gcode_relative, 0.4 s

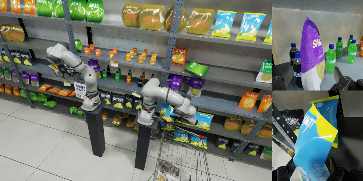R 375 -603 134, 57 70 -44, 60 -71 -36, 70. L 378 626 568, 84 -53 -14, -53 -85 0, 83. Camera -1075 -414 1415, 81 18 -56, 26 -96 6

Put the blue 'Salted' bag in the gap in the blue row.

T1 G91 G1 X17.8 Y0.6 Z-16.5 A-0.1 B0.1 C0.1 S69.4
T2 G91 G1 X0.0 Y0.0 Z0.0 A0.0 B0.0 C0.0 S83.6
